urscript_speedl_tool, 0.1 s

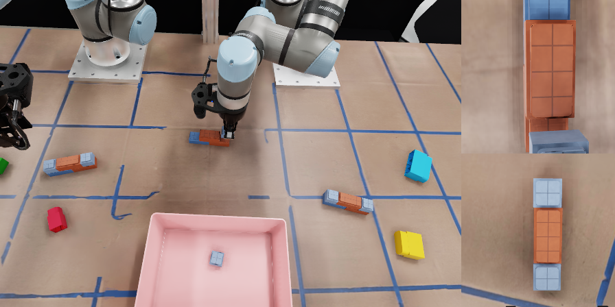R -446 534 336, 0 100 0, 26 0 -97, 50. L 37 648 447, 1 99 12, 7 -12 99, 32. Camera 714, 5 87 49, 100 -6 0

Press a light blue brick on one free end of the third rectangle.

speedl(in_tool([0.000, 0.000, 0.000, 0.00, 0.00, 0.00]), a=5) # right
rq_move(110) # right
speedl(in_tool([0.001, -0.002, 0.018, 0.00, 0.00, 0.00]), a=5) # left
rq_move(254) # left
